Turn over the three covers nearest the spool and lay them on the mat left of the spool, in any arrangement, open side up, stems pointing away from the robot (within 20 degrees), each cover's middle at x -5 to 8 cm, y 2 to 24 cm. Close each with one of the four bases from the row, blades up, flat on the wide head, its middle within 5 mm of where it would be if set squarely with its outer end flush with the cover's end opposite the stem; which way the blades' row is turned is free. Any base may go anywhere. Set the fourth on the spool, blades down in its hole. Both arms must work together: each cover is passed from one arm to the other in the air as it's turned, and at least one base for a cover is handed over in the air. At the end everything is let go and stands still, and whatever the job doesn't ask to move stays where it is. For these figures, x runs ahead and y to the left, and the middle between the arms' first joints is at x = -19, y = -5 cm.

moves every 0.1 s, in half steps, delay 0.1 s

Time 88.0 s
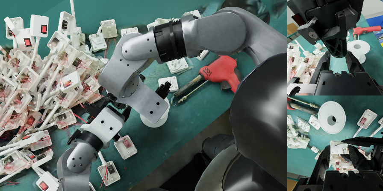C570 R485663313506598519442519421043e530605315 L492665308552524582572539443034e475638230

R500500500500500500514 L501502498500500500490
R500500500500500500511
R501488498500500500507
R500476497
R500468497
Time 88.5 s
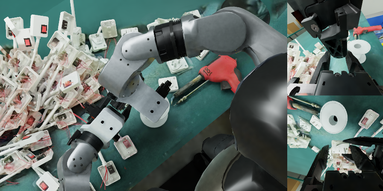C570 R486662313507598520442520421053e530605315 L492665308551525582572539443034e475638230

R500464497
R500462497
R502462494
R504470491 L498498503
R509474494494506501500 L492498494500498500490
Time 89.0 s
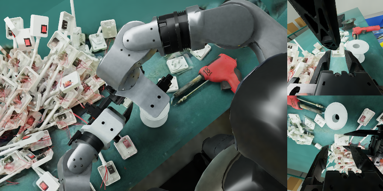C570 R486655314506598521441521422053e531601316 L492665307552525581572538442034e475638230

R514474498494516501500e515466504 L486500485500496500490
R516470499493522502500e519462504 L482500477501494498490
R514482498494516501500 L484494485502494497490
R520502503493518500500 L488490483504486495490
R524510505493520500500 L493490480502478494490
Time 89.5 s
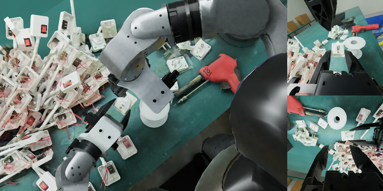C570 R489649316507598517432517429053e534595317 L490667304550526583574537444034e476636227

R527512510494526501500 L500486473502474491490
R524514505494520501500 L503482482505480494490
R521518506494520501500 L505482484505478494490
R521522506492522501500 L506482482504476491490
R522526507492526501500 L511484476504476491490
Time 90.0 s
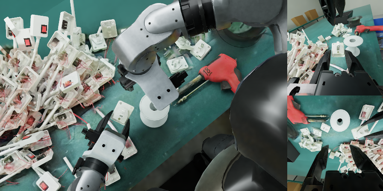C570 R494652319508599513421514441053e539594321 L491667298536526590584533457034e478632219

R519524504494522501500 L510484483503480492490
R518524503494522501500 L510484483505480494490
R519526504494522501500 L512488481503478492490
R522528507492526501500 L512494477503476492490
R519524504493520500500 L512492481504480495490e520494477
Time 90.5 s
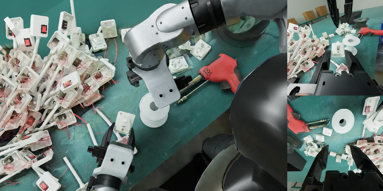C570 R498656323508599509411511456053e543595324 L492666293520525595592528473034e480627213

R518522506493522500500 L510496483502480494490e522502477
R518524506493524502500 L508502483502476494490
R520526507493528502500 L507508480500474493490
R516520502494520501500 L508506486502482494490
R516520502494516501500 L507510488500480493490
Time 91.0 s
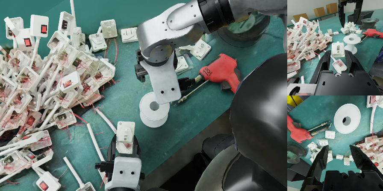C570 R503661326507600503404508473053e546596327 L493667289503524597597524491034e485628209

R518522503494514501500 L508516486500476490490
R519526504494516501500 L509522484498474489490
R518524503496510499500 L510522487498474489490
R515522504 L510520490498474489490
R515520504 L511518488498476489490
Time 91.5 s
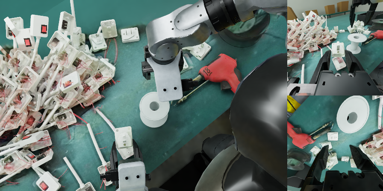C570 R507666328507600500402507483053e549598329 L492670288485524596598519511034e490632207

R512516501 L512514491499482492490
R512514501 L512512494499484492490
R510514500 L512512497499482492490
R512516501 L514514495497480490490
R510514500 L514512495497482490490
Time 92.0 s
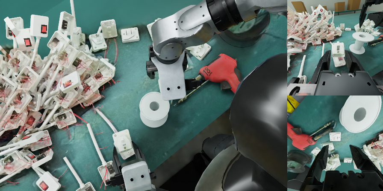C570 R509669330507600500401507485053e550599330 L492673288470525592595514527034e495636206

R507510498 L514508495499488492490
R505510496 L514508498499488492490
R507512498 L514508498499486492490
R507512498 L514508498500484490490
R507512500 L513506500500484490490
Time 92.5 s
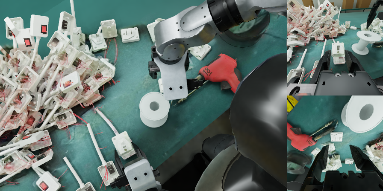C570 R510671331507600500401507485053e550600330 L492675288460528587591511539034e499640206

R506510499 L513504500500486493490
R506510499 L514504501499492494490e526512499
R506510499 L514502501e520506497
R506512499 L512502501
R504510498 L512500501
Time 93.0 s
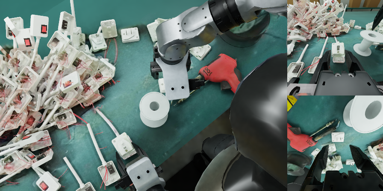C570 R511672331507600500401507484053e551601331 L492676288453530583588508547034e503643206

R502512497 L513502500
R501512496 L513504500
R501510496 L511504498
R501508496 L513502500
R501506496 L513500500
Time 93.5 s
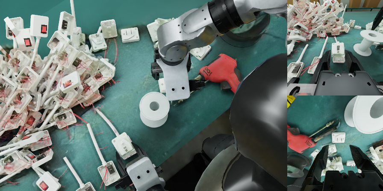C570 R511674332507600500401507485053e551602331 L492676288453530583588508547034e504643206

R502506494 L513500500
R502504494 L513500500
R501504496 L510502500
R502504494 L507500500
R502504494 L504500501
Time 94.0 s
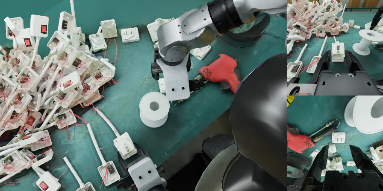C570 R511674331507600500401507484053e551603331 L493676288453530583588508546034e504643206

hold
hold
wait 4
R500508500 L500504500
R500514500 L498508499
R499518502 L498512499497498500490
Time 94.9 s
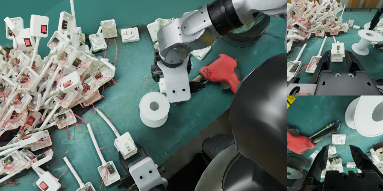C570 R512676330507600499402507483053e550603331 L493677288454530584588507546034e504643206

R498516506 L498514499
R498516506 L498512499496498502490
R499514504 L497514498
R498512503 L497512498
R499512504 L497510500498500503490
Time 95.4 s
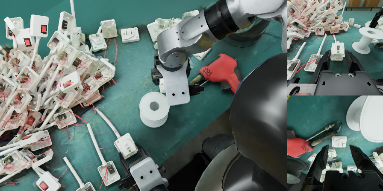C570 R512679330507600499402507483053e549606331 L493679288453531583588507547034e505644207

R499510504 L497508500
R499510504 L497508500498500503490
R499510504 L497508500
R499510504 L499508502496500502490
R499510504 L498510499
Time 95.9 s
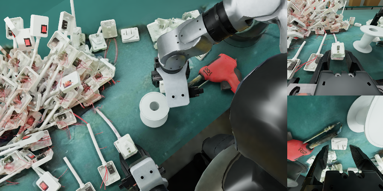C570 R512682330507600499402507483053e548608331 L493680288453531582588509547034e505645207

R498510506 L498510499
R499510504 L497510500496498502490
R498510506 L497510500
R499510504 L498510499
R499506504 L497508498
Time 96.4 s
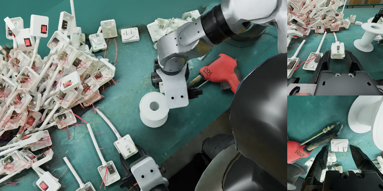C570 R511684330507600499402507483053e548609331 L493681288452532582587510547034e506645208

R499504504 L497506500
R499502504 L497504500
hold
hold
hold
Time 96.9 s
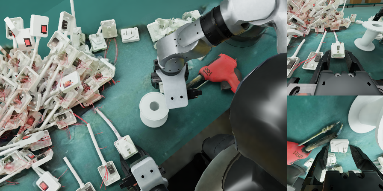C570 R511685330507600499402507483053e548610330 L493682288452533581587510548034e506645208

hold
hold
hold
hold
R500498500500500500483 L500498500500500500532
R500498500500500500483 L500498500500500500532
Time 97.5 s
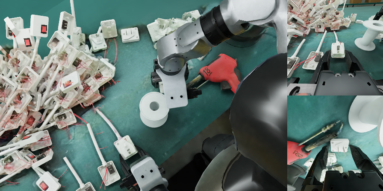C570 R511685331507600499402507484050e548610330 L493682288452533581587511548038e506645208

R500498500500500500490 L500488500500500500523
R500500500500500500493 L499476502500500500505
R500480500499500502493 L498464509502506501500
R500462500499500502493 L496464512500512503500
R497456498502496501490 L494470511502514504500
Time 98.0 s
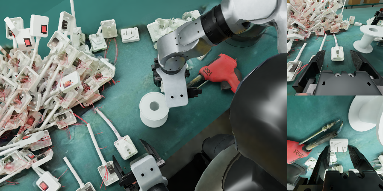C570 R511683332506600500402506484043e548609331 L493679289453532582588513545065e504644207

R496460492500494500490 L495476514503514502500
R495464494500492500504 L493480512503514502500
R494464498502492501500 L493480512502514501500
R494474495499492502490 L494486508502508501500
R492474497502490501490 L494484511502510501500
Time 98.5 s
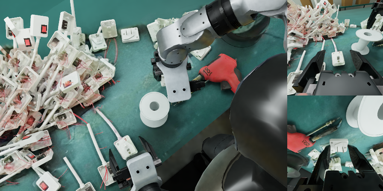C570 R511675332506600502402507479043e550603331 L492675290462531587592515535065e499641207

R487472500503486502504 L496484512503514502500
R482466504505482504500 L495482514502518504500
R482466504505480504490 L493480512502516504500
R485476506505488504490 L493484510503510502500
R482478507506486502504 L493482512503512502500
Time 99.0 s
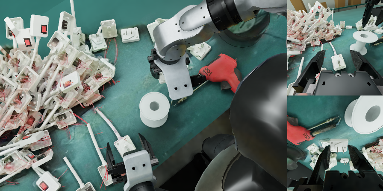C570 R508670331505600505405507469043e550600330 L492673291471530591595518524065e495638207

R477476508506484502500 L494482515505516504500
R470472510508480503490e492500497 L489482514504520505500
R470472510508478503490e492500497 L489482514504520505500
R468474503508476506504 L486484512502520507500
R468476496508476503500 L488482513502522507500
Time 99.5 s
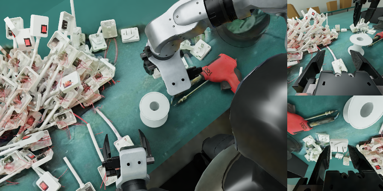C570 R504665332504599510410508457043e548599329 L492670294484527595597521510065e490636208

R466476492509476504490 L486480515502522507500
R468478493508478503490 L486482515502518507500e488494506
R472480491508478503504 L485482516502520507500e490496507
R471482486509474504500 L484482515502522507500
R469482482509472504490 L482482517501524508500
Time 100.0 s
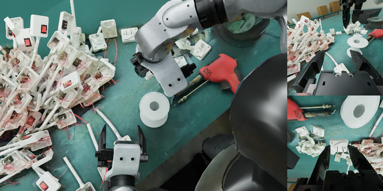C570 R498662330500599516419510442043e544598327 L492667296500526597597525493065e487634210

R476486485506480505490 L483482512502516507500
R476488485506478505504 L484480515504516505500
R476488482509476504500 L484480518504520508500
R474488478509472504490 L482476521504522508500
R476488479509472504490 L486480519504520508500
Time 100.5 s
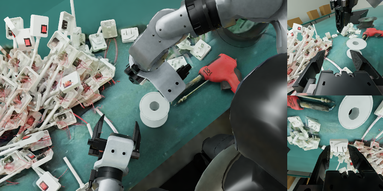C570 R493660325496598522432513428043e541597324 L491665298517525595592530476065e483633213

R477490480509474504504 L488484519502516507500
R480490480509474504500 L490486520504514505500
R484492485505480504490e494504498 L492490517502512504500
R485492486505482504490e496506499 L494494515500508503500
R485492486505484504504 L495494516500508503500
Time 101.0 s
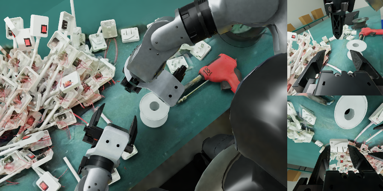C570 R490659320490596525446516418043e539596322 L491663301529525592587534464065e480634217

R485492486508484503500 L495494516502508504500
R488496486506484502490 L494496515502506504500
R488494489503488502490 L492496511
R490494490502492504504 L492492511
R490494490500494503500 L492492511
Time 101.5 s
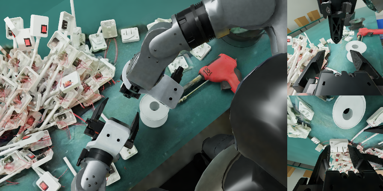C570 R488658317486595528454519413043e537597321 L492663303535525590584535458065e479636220

R488496489500494503490 L492490514503500502500
R488496489 L494488515
R489494492502496504504 L494488515
R489494492 L492492514
R488494489500500503490 L492490514
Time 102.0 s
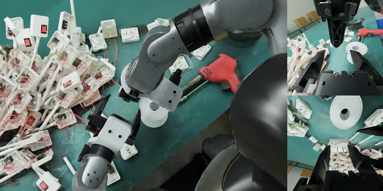C570 R487658315485595528457519412043e536597320 L493663305536525590583535457065e479637222

R490496487 L492488514
R489494492500502503504 L493486512
R489494492 L495486514
R490494490499502502490 L496484515
R492494491 L496484515
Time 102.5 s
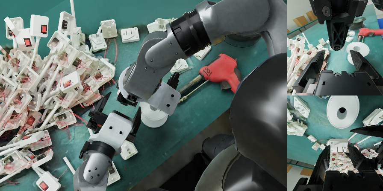C570 R486659314485595529458520411043e535597319 L493664307535526590583535457065e478638223

R493494492498502503504 L494484511
R494494495 L494486508
R495496496 L492486507
R495496496499500502490 L492484507
R495496496 L492484507
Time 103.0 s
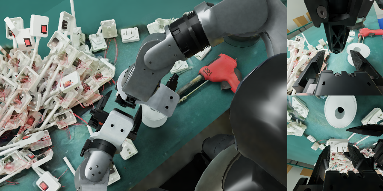C570 R485659313485595528458520412043e535597319 L494664307535526590583535457065e478638223

R497496498499500502504 L492486507
R498496499 L494490505
L496494502
R500500500500500500490
hold
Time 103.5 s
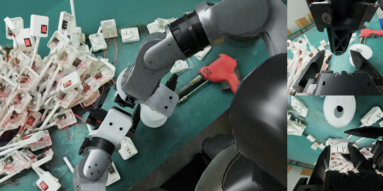C570 R485658313484595528457519412043e535597319 L493662308534525591583537458065e478638224

R500500500500500500504
hold
L503498502500502500495
R500500500500500500490 L505498504499502502495
L505498504499502502490
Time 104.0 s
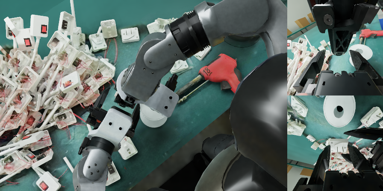C570 R485658313484595528457519412043e535597319 L493662309534524591583537459062e478638224

R500500500500500500504 L504502501499502502490
L501502498500500500490
L501502498500500500490
R500500500500500500490 L501502498500500500490
L501504498497500500490
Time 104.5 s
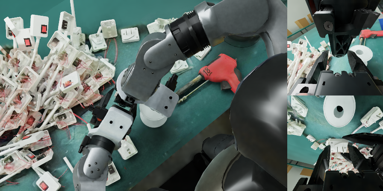C570 R485658313484595528457519412043e535597319 L493661309535524591583537458045e478638224

R500500500500500500504 L501504498498500499490
L501504498498500499490
L501502498500502500492
R500500500500500500490 L501502498500502500493
L500502500500500500495
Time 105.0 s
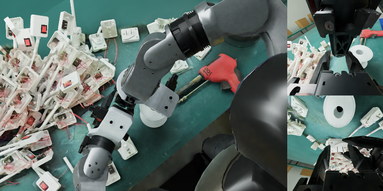C570 R485658312484595528458519411043e535597319 L493661309534524591583538459034e478638224

R500500500500500500514 L500502500500500500493
R500500500500500500511
R503488500500500500507
R506476499
R510468497
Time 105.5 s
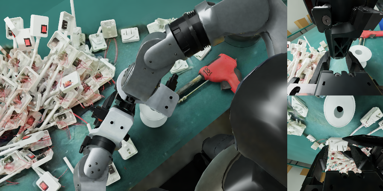C570 R485657313484595528458519411053e535596319 L493661309535524590583537458034e478638224

R507478498
R509480494
R511476496
R512470497
R515470496
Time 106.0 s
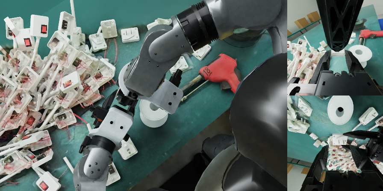C570 R486651312483594528457519412053e537592319 L493662309535524590583537458034e478638224

R512478497
R518484503 L496500492
R523490510 L493502482
R528488516 L490502477
R528490513 L488498476
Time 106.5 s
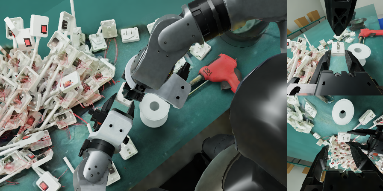C570 R490646314483595528457518412053e541589321 L493663307535525590583536458034e478637223

R526500515 L489498474
R525510516 L489500472
R523518520 L490500470
R523524522e519520522 L490500470
R518520519e514520518 L492498477
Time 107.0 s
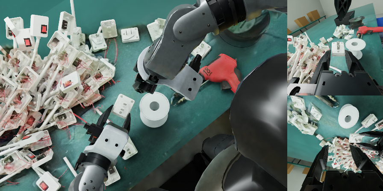C570 R495646317483595527457518412053e546589324 L491664300535525590583537458034e480635219

R517518518 L492498477
R515518516 L492500474
R518524519 L493504470
R520526520 L493502470
R517522518 L492500477
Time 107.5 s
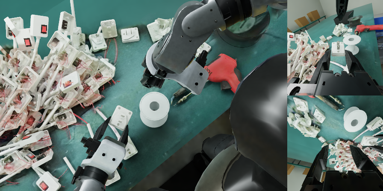C570 R498650321483595527457518412053e550592327 L489666295535525590583537458034e481633215

R517522518 L492500477
R517524518 L494502475
R522528521 L493504470
R522528521 L493504470
R516520515 L496502479
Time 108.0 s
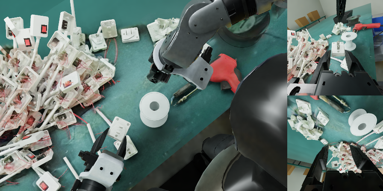C570 R502654325483595528456518412053e553594329 L488667289535525590583537458034e483632213

R515520514500502497500 L494502481498496499490
R519522514500504497500 L494502478500492497490
R523528520498506496500 L492504474498490496504e517494480
R520524517498506496500 L493500480501490496500
R520524517495510496500 L493502480499484494500
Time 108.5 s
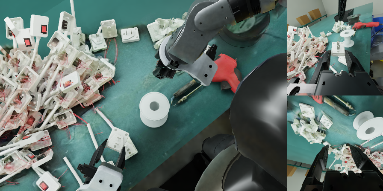C570 R505658329485595527454518413053e556596331 L488668284531525592585535461034e485630210

R520526520495514496500 L494502478499478492490
R523528522494518495500 L497500480500474490490
R515520516495514496500 L500494490502482494504
R517520518492518497500 L500498487500480493500
R518522516491522496500 L499502482500476490500
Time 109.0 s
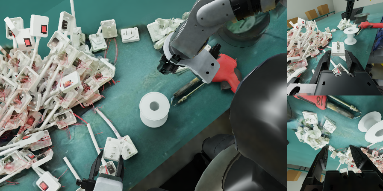C570 R508662333489596525446516417053e557599332 L486669280517525595592530476034e489628206

R521526516489526494500 L500506477498474489500
R519524514489528494500e508524506 L500504480498474489490
R519522514486528495500e508524506 L502506481498474489490
R513518512488526496500 L502506481498476489504
R508510509491518498500 L502506487499482492500
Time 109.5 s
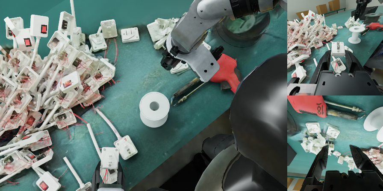C570 R511667338496598519432511428053e559602333 L485670276499526596597523495034e493626202

R511512506490518497500 L502506487499482492500
R511514506490520497500 L504508488497480490500
R511516506491522496500 L505508486496480489500
R512516504491520496500 L507508488497482490500
R510512503492516497500 L509506492499488492500e522504491
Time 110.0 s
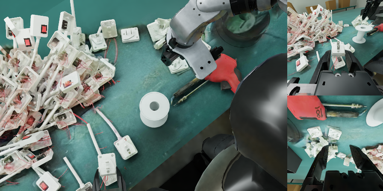C570 R513669340499599514422508438053e559604333 L484672274485528595598519510034e497626200

R510512503492514497500 L509508494499488492500e523506492
R510512503492516494500 L509510494497486490500
R510514503492518494500 L508510493497484490500
R510514500491518496500 L509510492497482490500
R509514502492516497500 L512510494497486490500
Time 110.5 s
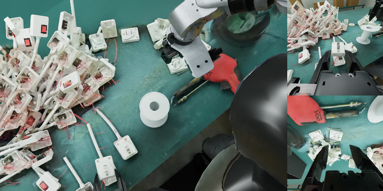C570 R514670342502600509416507447053e559605334 L483673273474530592596515522034e501627199

R509514502492516497500 L514512495497484488500
R509514502491516496500 L512512497497480488500
R510514500491518496500 L512514497496476485500
R508512499494514495500 L514512498497482488500
R507512498494512495500 L516512499497492490500
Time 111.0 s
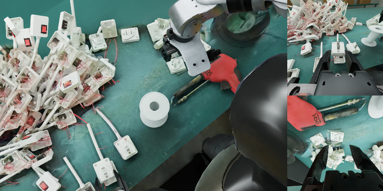C570 R515672344504600504410505457053e559607334 L482675273462533586592510537034e504629199

R507514498494510495500 L516512499499498494500
R507514498495508496500 L514508501
R507512498497504498500 L513508500
R505508496 L511508498
R505506496 L513506500
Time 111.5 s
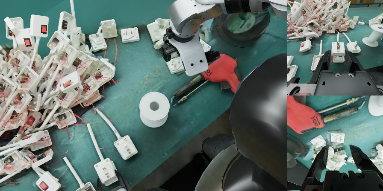C570 R516674344505600502408506462053e558608334 L482676273460534585591509540034e505630199

R505506496 L513504500
R504506498 L513504500
R504504498 L511502498
L508502499
L507502498
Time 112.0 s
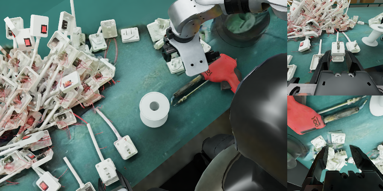C570 R516675344506600501408506462053e558608334 L483677273460535585591508540034e505630199

L506500499
hold
L500500500500500500490
L500500500500500500504
L500500500
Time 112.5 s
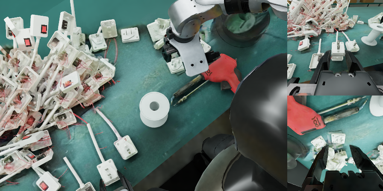C570 R516675344506600501408506462053e558608334 L484677273460535585591508540034e506630199

R500508500 L500504500
R500516500 L500508500
R500520500 L499510502
R498518503 L498512499
R499516504 L497512498497500500500
